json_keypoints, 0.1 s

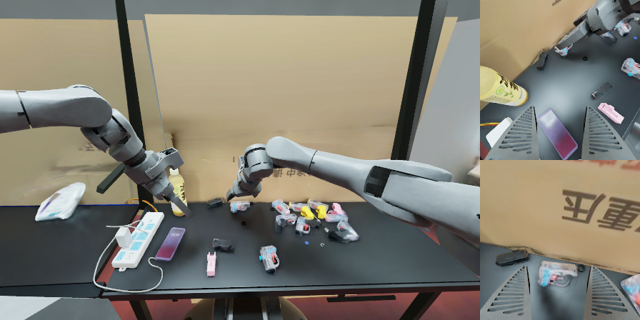R 426 21 68, 56 13 -82, 23 -97 0, 108. L 270 223 143, 28 -29 -92, -72 -69 0, 92. Base. Camera -243 26 589, 89 0 -46, 1 -100 1
{"right": {"points": [358.3, 4.9, 166.0, 410.8, 83.3, 68.0, 440.7, -41.4, 68.1]}, "left": {"points": [236.1, 258.0, 252.4, 229.2, 184.3, 142.5, 310.0, 262.0, 142.5]}, "base": [0.0, 0.0, 0.000]}

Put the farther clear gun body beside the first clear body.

{"right": {"points": [365.3, 6.2, 144.5, 416.5, 85.7, 46.4, 447.9, -39.5, 46.2]}, "left": {"points": [236.1, 257.9, 252.4, 229.3, 184.4, 142.5, 309.9, 261.9, 142.6]}}
